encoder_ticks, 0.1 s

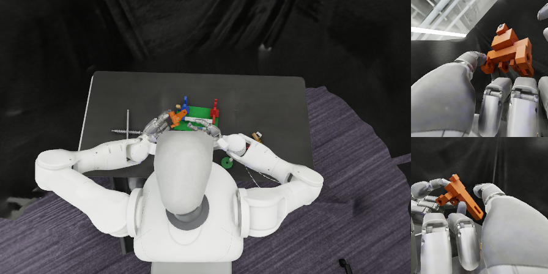R joints 34 -52 24 107 41 9 -17, 371 -11 225, 37 67 64, 10 -72 69, 29, tips -39 -80 197, -36 -115 195, -17 -77 100, 3 -78 93, 23 -84 83. L joints 88 -61 -39 113 25 9 40, 407 95 239, 32 -76 57, 59 -31 -75, 18, tips -42 81 195, -41 108 196, -20 75 101, 1 77 96, 18 80 85. Camera -9 -42 1240, 30 -2 -95, -2 -100 1
2436,1461,2325,3267,2515,2145,1856,29,-39,-80,197,-36,-115,195,-17,-77,100,3,-78,93,23,-84,83,3046,1356,1601,3329,2332,2148,2504,18,-42,81,195,-41,108,196,-20,75,101,1,77,96,18,80,85

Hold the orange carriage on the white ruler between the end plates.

2438,1458,2326,3268,2512,2148,1852,29,-39,-80,196,-36,-114,195,-17,-77,100,3,-78,93,23,-84,83,2955,1345,1695,3335,2309,2148,2500,0,-42,81,195,-41,108,196,-20,75,101,1,77,96,18,80,85
